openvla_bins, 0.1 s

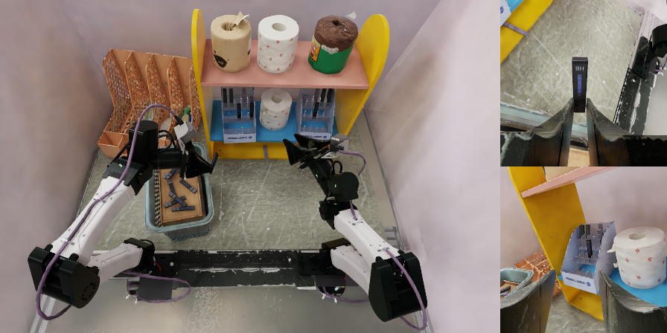R 128 -82 803, -50 -86 4, 72 -39 57, 46. L -122 -1 795, 90 -6 43, 37 60 -70, 13. Camera 951, 3 -51 -86

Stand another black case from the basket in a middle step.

122 137 124 126 121 121 129 133 129 127 126 135 128 0
